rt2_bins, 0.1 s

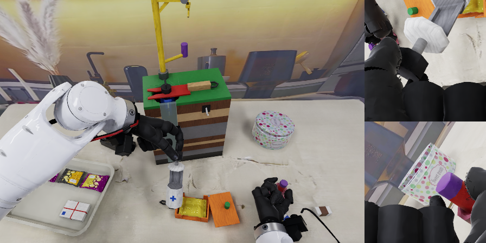R 379 -282 67, 57 -82 -10, -82 -57 1, 31, tips -34 -123 207, -20 -154 204, -30 -119 117, -5 -123 123, 0 -119 94. L 400 16 210, -49 -73 -48, 79 -14 -60, 23, tips -3 122 219, 1 151 207, -11 112 130, -3 124 111, 16 121 105. Camera 71 -10 673, 69 2 -72, -2 -100 -4

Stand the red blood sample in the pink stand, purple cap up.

0 124 134 136 142 130 120 163 128 128 128 128 128 128 128 128 128 128 128 128 128 128 128 128 128 128 128 128 128 255 128 128 128 128 128 128 128 128 128 128 128 128 128 128 128
